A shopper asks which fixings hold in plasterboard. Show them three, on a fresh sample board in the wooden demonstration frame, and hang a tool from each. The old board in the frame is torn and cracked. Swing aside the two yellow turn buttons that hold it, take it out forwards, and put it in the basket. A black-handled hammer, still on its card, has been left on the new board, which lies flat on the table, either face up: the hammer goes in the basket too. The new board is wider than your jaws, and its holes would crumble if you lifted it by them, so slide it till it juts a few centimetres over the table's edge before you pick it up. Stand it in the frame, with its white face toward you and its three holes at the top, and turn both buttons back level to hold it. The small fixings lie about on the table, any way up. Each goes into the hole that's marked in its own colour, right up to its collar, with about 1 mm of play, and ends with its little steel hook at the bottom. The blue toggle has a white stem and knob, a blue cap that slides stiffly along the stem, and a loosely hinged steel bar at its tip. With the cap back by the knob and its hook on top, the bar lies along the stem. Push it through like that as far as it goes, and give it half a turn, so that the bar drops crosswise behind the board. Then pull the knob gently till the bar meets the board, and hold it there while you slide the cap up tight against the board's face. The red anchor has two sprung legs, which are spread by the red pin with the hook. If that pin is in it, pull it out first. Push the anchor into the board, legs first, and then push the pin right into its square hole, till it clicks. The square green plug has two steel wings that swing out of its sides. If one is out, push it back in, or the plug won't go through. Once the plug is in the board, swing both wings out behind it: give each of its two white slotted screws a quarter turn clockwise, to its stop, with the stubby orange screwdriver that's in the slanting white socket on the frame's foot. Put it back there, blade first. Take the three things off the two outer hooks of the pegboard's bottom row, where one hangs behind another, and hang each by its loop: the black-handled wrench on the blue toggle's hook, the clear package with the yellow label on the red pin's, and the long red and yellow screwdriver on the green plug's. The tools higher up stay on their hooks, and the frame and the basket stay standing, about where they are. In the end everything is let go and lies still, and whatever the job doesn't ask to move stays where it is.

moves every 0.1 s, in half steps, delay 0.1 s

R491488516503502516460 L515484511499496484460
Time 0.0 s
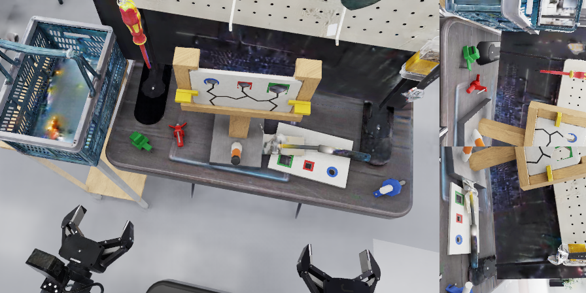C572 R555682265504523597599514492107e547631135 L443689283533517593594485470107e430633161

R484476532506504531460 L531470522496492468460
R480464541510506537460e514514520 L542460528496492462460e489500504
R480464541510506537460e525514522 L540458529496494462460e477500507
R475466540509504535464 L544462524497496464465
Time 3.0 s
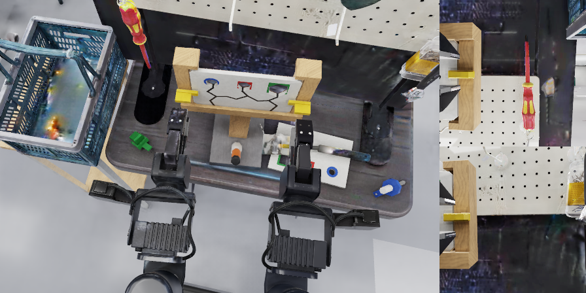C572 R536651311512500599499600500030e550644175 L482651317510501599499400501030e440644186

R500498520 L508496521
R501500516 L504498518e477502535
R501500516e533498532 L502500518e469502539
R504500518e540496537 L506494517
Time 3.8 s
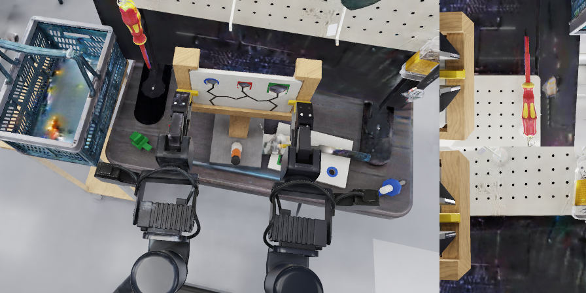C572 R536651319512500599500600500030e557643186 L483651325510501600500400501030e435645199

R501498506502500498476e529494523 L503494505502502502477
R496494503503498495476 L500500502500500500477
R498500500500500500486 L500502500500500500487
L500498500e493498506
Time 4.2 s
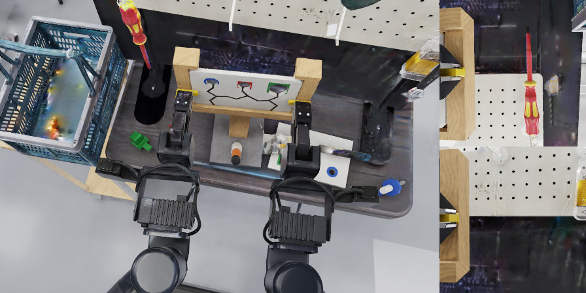C572 R536651320512499599500600500009e560643189 L484651326511500599501400500008e433645202

hold
hold
hold
R500500500495500454500 L500500500505500544500
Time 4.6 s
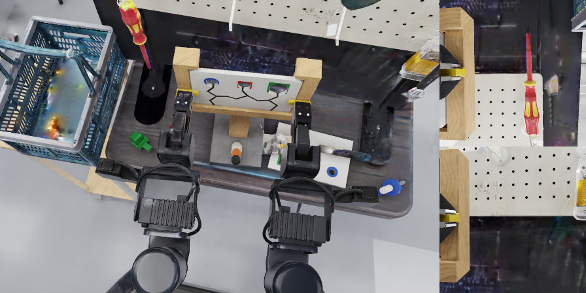C572 R536651320512500599500600500008e561642189 L484651326511500599501400500008e431644203

R500500500490500410500 L500500500510500590500
R500498500490498398500 L500498502513502604500
R500498502489498396500 L501498504513502604500
R500498502489498396500 L501496504512502602500
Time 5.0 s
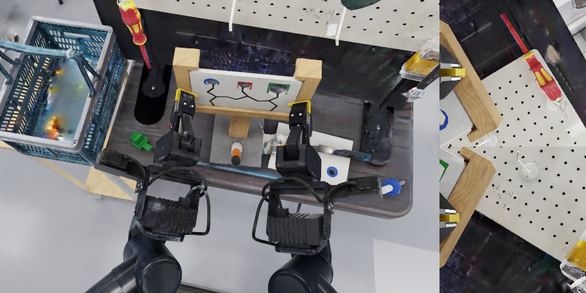C572 R537651319512500599559581492008e569640195 L483651325510501600559420495008e424642210

R498496502490498398500 L501496504510502602500
R498496502490498398500 L503494504511504604500
R498496502489498396500 L503494504513504604500
R498496502492498442500 L504492501508504558500e476482521
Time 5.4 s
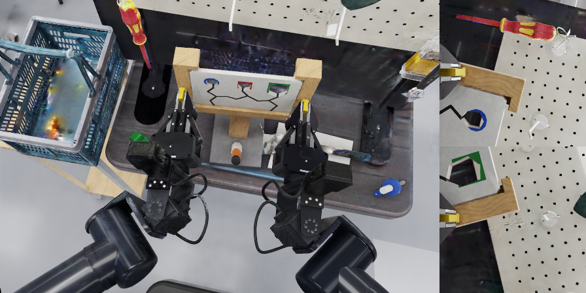C572 R537651319512500599598515488008e582633201 L483651326509501600598485491008e413636219

R496496503498498488500 L504492501502502512500e498498500
R496496501 L504492499
R496496501 L504494499
R496496501 L504494499
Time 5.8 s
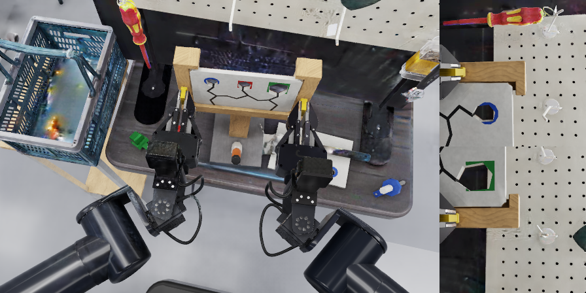C572 R537651320512500599599500488008e586631204 L483651326510501600600501490008e410634221

R496496501 L504494499
R496496501 L504494499
R498496500 L504494499
R498496500 L504494499
R496496501 L504494499
R496496501 L504494499
R498496500 L504494499
R496496501 L504494499
R496496501 L504494499
R496496501 L504494499
R496496501502498500522 L504494499502502500522
R496496501502498500522 L504494499502502500522
R500500498500500500515 L498508500498500500515
L494514501
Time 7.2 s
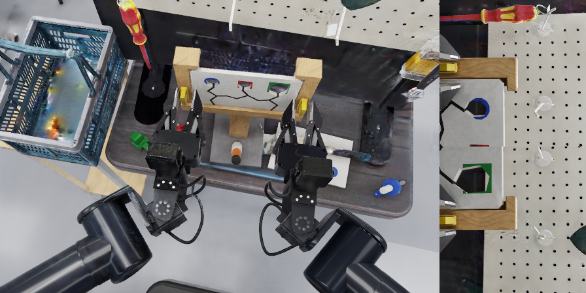C572 R537650320511499599599500489027e586631204 L484649326511499599599500489028e410634221

R502504500 L492514502
R504504499 L492516502
R504504499 L492514502
R502506469497498496500 L491514473495500505500
R500510439495496495500 L489512445493504507500
R498514439493496495500 L489516445493504507500
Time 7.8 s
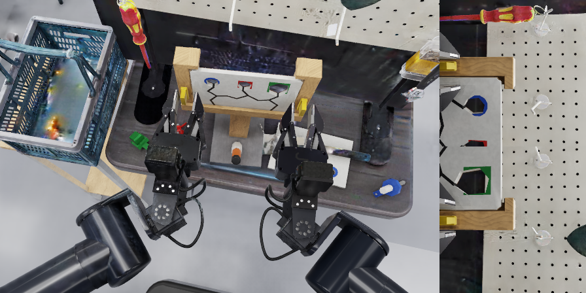C572 R536650316510500599599499490029e589630202 L484647322512499599599500488030e408634220

R504522460485492489515 L493512467490514512500
R513528473480486480515 L501504484485526517500
R521528482477482476510 L497494496486528519500
R520526488477482476500 L499488504488528521500
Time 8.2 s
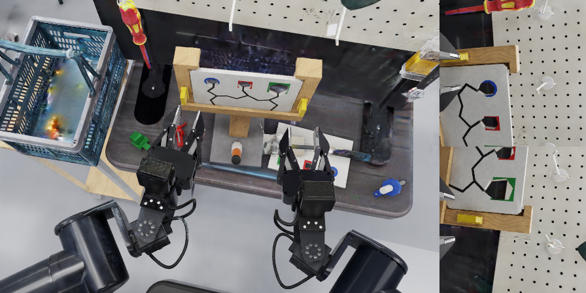C572 R537655308503511599599488499042e597626198 L486647316527508596596505473030e399628220

R520524490477482476500 L500488508488528521500
R518524490477482476500 L498486511488528521500
R521522492479482476500 L498486511488528521500
R521524494477482476500 L498484511487528519500e474456524
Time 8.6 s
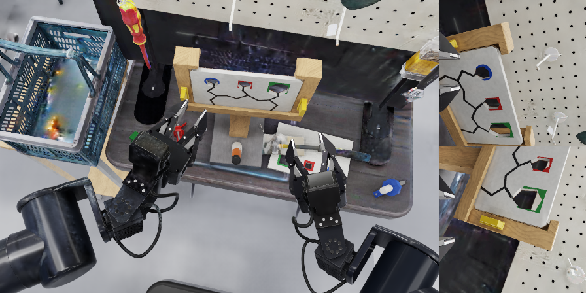C572 R540660306494527596595474514043e604619198 L488644315544519588588512453030e391619225

R524528495477484476500 L498484513489528518500e480460524
R522526498479484476500e513478512 L498484513489526518500
R522528500477482476500e509480514 L497484513488526521500
R526526505479484478500 L498482513489526518500
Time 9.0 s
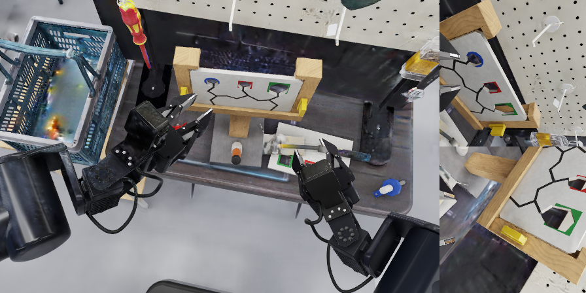C572 R543667304486548587585461535043e609613202 L492641316562535571570517431030e387610231

R530526508479484476500 L499480515489526518500
R528534507476484474500 L497484515487526519500
R527532511479484476500 L497480517489526518500
R525534511479482476500 L497482517489526518500
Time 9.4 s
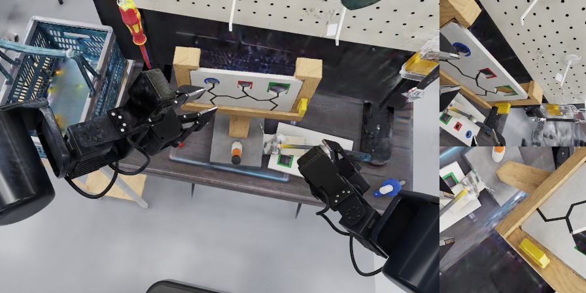C572 R548674305485564575572455553043e609608208 L494637316571548552550518415030e387604239

R527536515477484476500 L501482516489526516500
R526536517477484476500 L501480516487526517500
R528536519478484474500 L501480514487526519500
R530540518478484474500 L503478516489526516500
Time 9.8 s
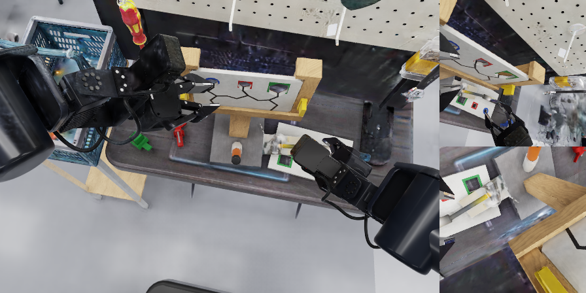C572 R552682307488578561556455570043e606604218 L496634316573561530527514405030e392599247

R529540521477482476500 L505480515489526516500
R533540520477482476500 L503482514487526517500
R533538522478484474500 L503480514487526517500
R531538520479486476500 L504482518489524516500
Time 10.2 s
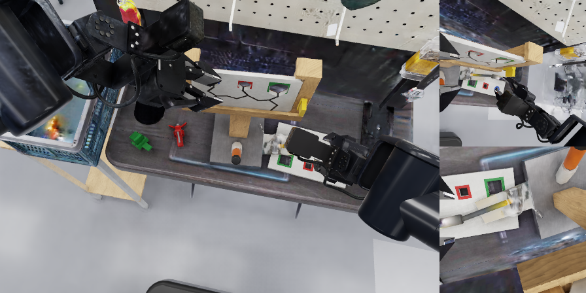C572 R557690311495589545537460584043e599600228 L498630316570571507503507400030e399594257

R519524514487490486500 L503488516494512509500
R518516509494494489500 L501500524497502505500
R515516505492496489500 L498510529495502505500
R509514504492496491500 L497512527495500503500
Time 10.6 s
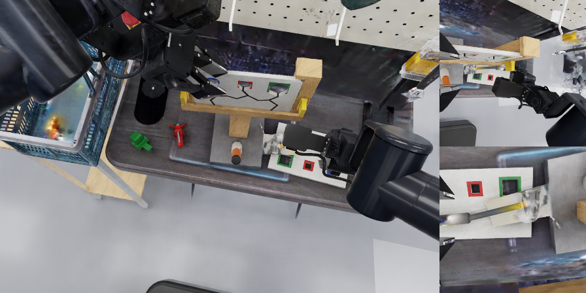C572 R560695313502593536527465590043e592598234 L500628319565576497491503400030e405590262

R511510506494496493500 L497510525496498503500
R511510504495496495500 L496510521496498503500
R509508504497498496500 L497508517496500503500
R511508504497498495500 L495510517
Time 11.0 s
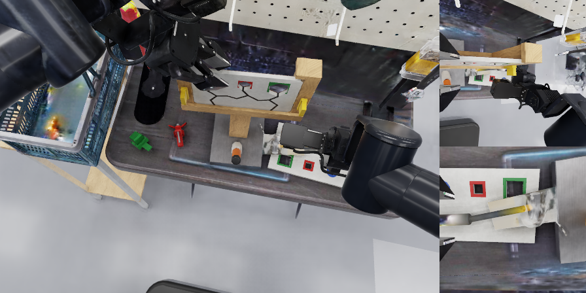C572 R561697314504595532523468592043e589597236 L501629323564577494489502401030e409589265

R509510502495498495500 L496510519
R507508503497498496500 L495508517496498501500
R507504503 L492506512
R506502499 L491506508
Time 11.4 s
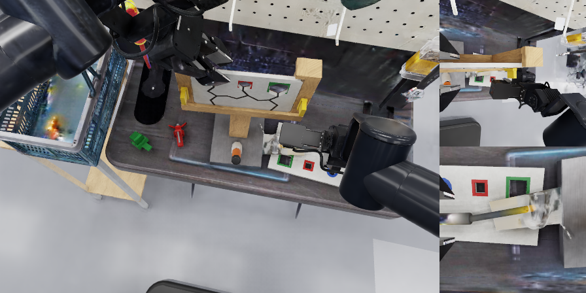C572 R562698315506595530521469593043e587598238 L501630325564577493487501401030e411589266

L491506504
L491506504
R504502499 L491506506
R504502499 L491506506
R504502499 L491506504
R504502499 L491504504
R504502499 L491504504
R504502499 L491506506
L491506506
L491506504
L491504504
L491504504
R504528507498496500500 L492514510496494503500
R505548513 L493522514496492503500
R506550509498496498500 L493524514496492503500
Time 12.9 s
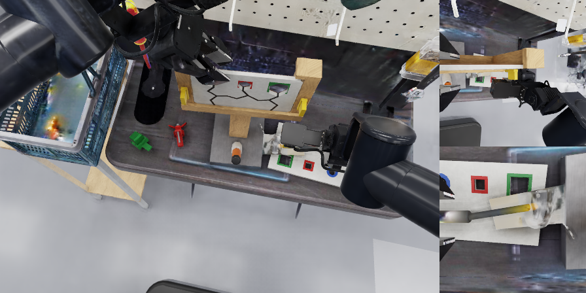C572 R563701317506595530519469593043e585599238 L501631326563577493488501401030e412589266

R502538508 L490522512496494503500
R501530506 L495522507496494501500
R499526506 L500522502
R499522504 L500520502
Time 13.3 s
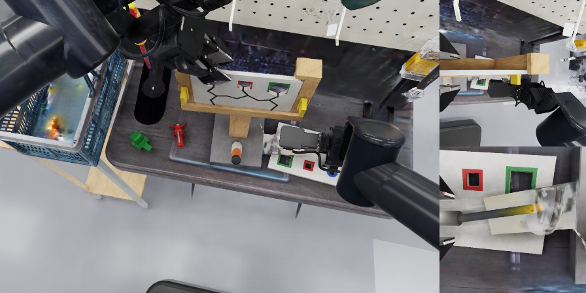C572 R564709318506595530517470594043e579604238 L502633327563578494490501401030e413590267

R501518504 L498516502
R498510500 L495514503
R498504500 L495516503
L499518504
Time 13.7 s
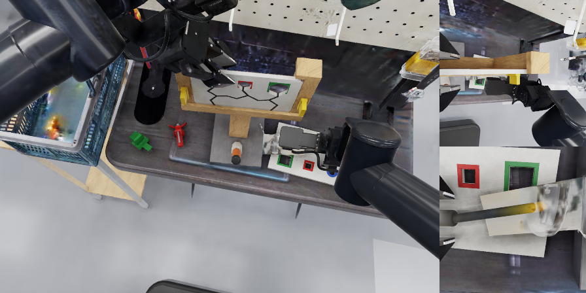C572 R564711319506595530517470594044e575606238 L503635327563577494490500401030e414591267

R498502498 L501520504
R497502496 L500520502
R497502496 L495516503
R497502496 L493512504
